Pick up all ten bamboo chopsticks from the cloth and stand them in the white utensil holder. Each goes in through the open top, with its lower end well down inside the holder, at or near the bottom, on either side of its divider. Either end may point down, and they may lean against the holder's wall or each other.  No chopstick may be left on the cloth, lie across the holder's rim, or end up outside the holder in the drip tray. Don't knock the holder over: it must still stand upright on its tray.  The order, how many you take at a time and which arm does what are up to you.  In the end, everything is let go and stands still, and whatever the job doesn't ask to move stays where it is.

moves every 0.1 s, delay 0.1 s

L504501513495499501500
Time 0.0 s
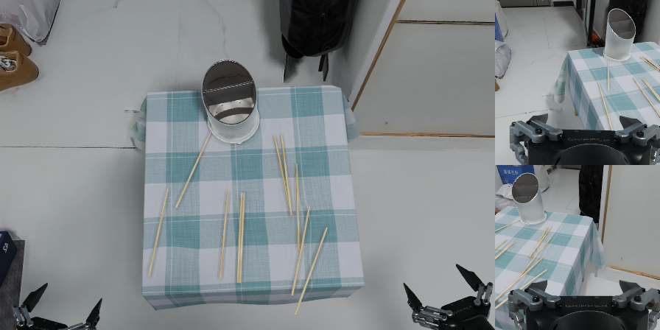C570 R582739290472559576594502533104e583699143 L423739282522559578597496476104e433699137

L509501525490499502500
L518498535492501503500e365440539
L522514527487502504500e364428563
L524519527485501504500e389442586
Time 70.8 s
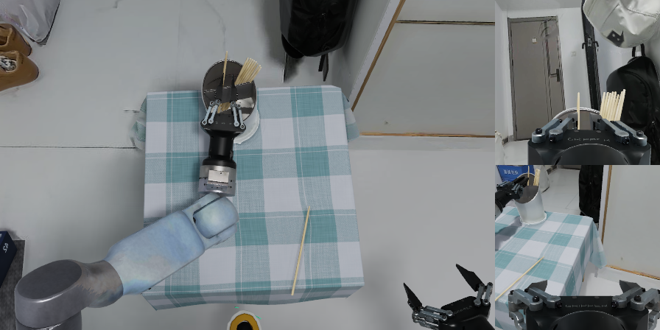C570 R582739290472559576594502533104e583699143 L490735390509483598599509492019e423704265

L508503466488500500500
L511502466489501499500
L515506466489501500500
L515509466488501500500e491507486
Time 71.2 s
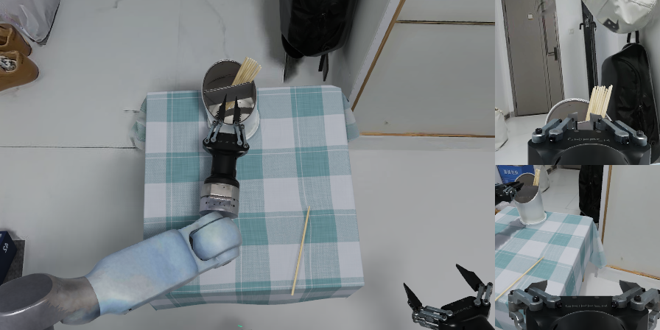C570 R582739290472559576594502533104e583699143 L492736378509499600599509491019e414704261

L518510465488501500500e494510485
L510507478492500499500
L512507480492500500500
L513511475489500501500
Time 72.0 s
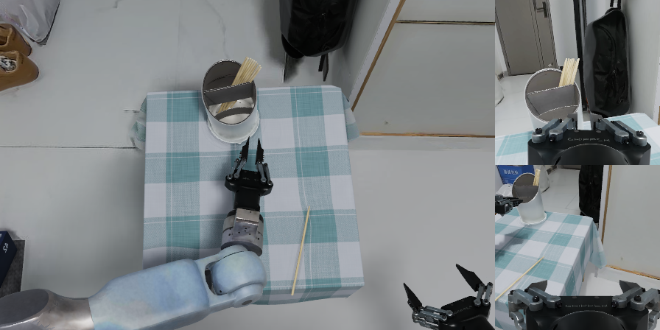C570 R582739290472559576594502533104e583699143 L503744358510526596599508488019e413707256

L521514471487501500500
L521513473488500500500
L521514473487500500500
L520513476488501500500
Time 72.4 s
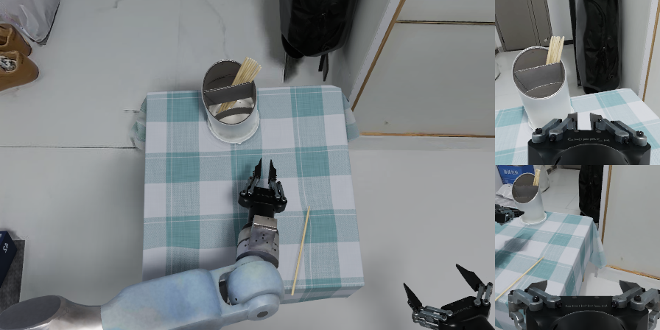C570 R582739290472559576594502533104e583699143 L511750347510543590599507486019e418712254

L518512478488500501496e518517490
L519515476486500501500e523519488
L514511483490500499500
L511509487491500500500
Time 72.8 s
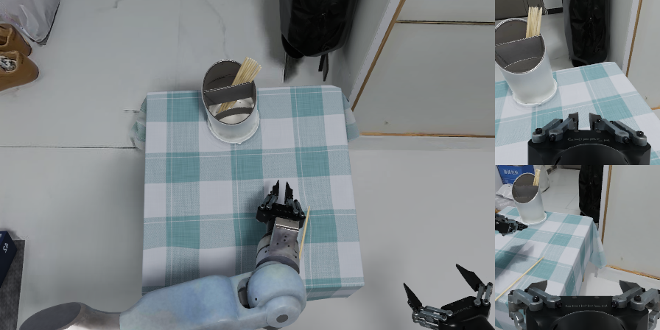C570 R582739290472559576594502533104e583699143 L519755338510558581599506484017e425717253

L513515482487500502500
L518515480485500501500
L515515483485500501500
L512514486485499501500
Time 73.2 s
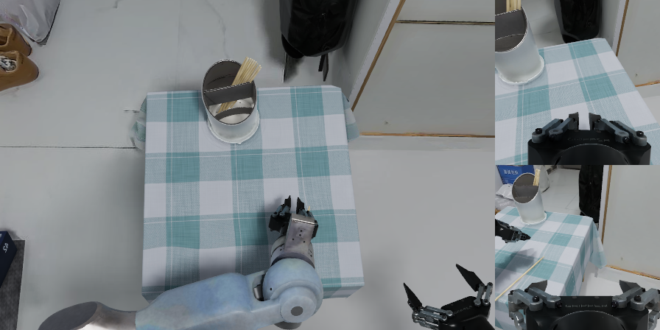C570 R582739290472559576594502533104e583699143 L525761331510572569598504482016e432718254

L511514487485499501500e516491517
L510513489485500501500e512486523
L506509496488500503500
L504505498493500502500
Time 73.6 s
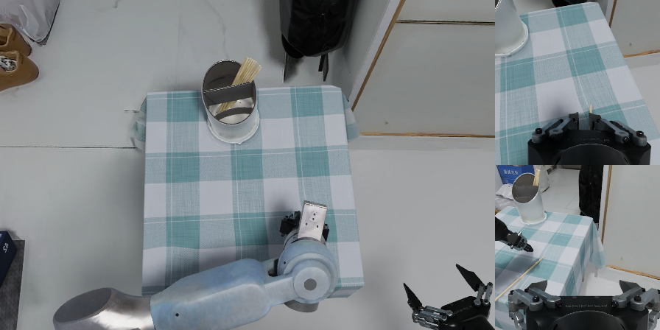C570 R582739290472559576594502533104e583699143 L530767325509586551598501482016e438716259

L503506498492500501500e503485518
L502508496490500501500e501480523
L500504502493500502500
L501504500495500501500
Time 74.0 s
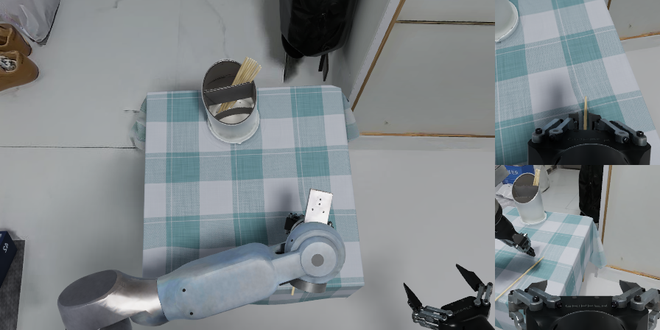C570 R582739290472559576594502533104e583699143 L532770323508591540598500481016e441711265

L502505499493500501500e502483516
L501505499491500501500e502478521
L499503504493500502500
L500505501493500502500
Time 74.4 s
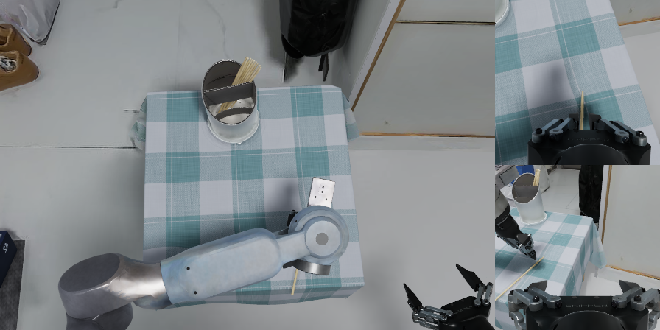C570 R582739290472559576594502533104e583699143 L533772322507595529598499481016e442706271

L500503500495500501500e502488510
L499500502e498489509
L497500503
L498502500
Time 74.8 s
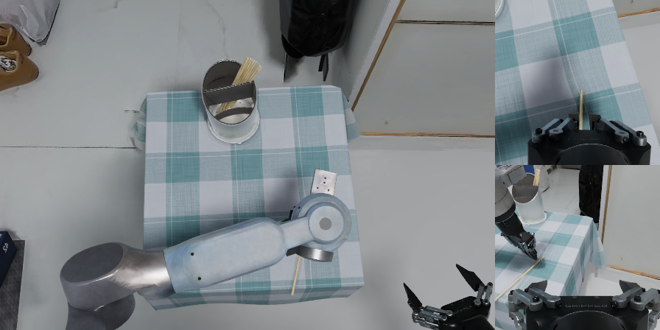C570 R582739290472559576594502533104e583699143 L533773322506597524598498480016e443702274

hold
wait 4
L499506499
L498512498
L497516498e496491506
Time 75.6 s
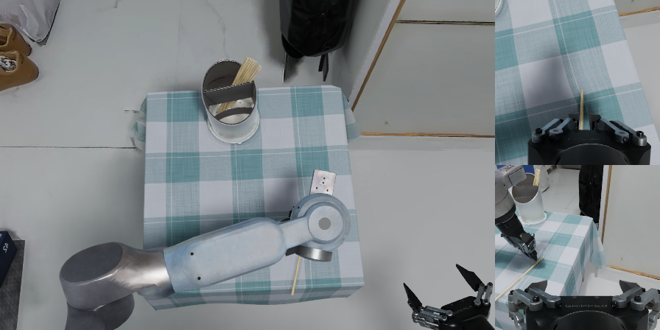C570 R582739290472559576594502533104e583699143 L533774322506597524598498481016e443702274

L498517498e496487509
L497510502
L499505502
L500502500500499500484e499483511
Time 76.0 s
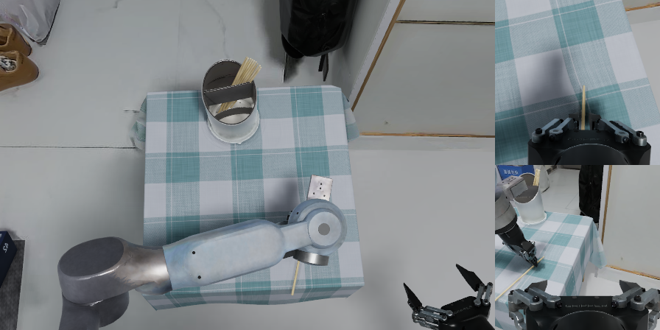C570 R582739290472559576594502533104e583699143 L532780321506597524598498481016e442699276

L499502500500499500484e498479514
L497502501501501501492
L498501501
L498487501505500500500e493487507
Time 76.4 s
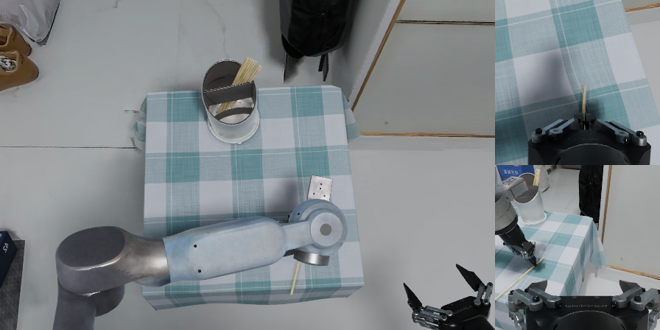C570 R582739290472559576594502533104e583699143 L533780321507597524598498481004e441694279

L499472502510500498500e488480509
L498457509515502497497
L495452514518503497497
L492451519519503496497
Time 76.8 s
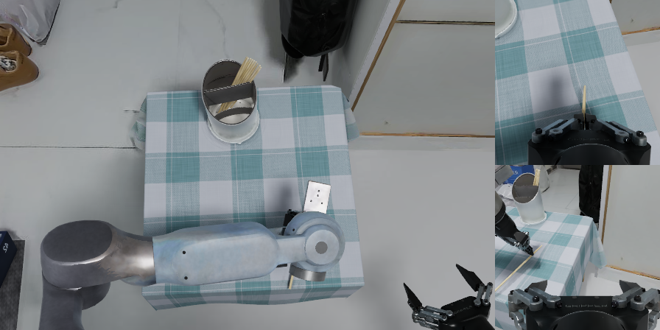C570 R582739290472559576594502533104e583699143 L531768325508591540598499482004e436689281

L490453522519502496497
L487456527518502496497
L487458529518502496497
L484458532519502497497
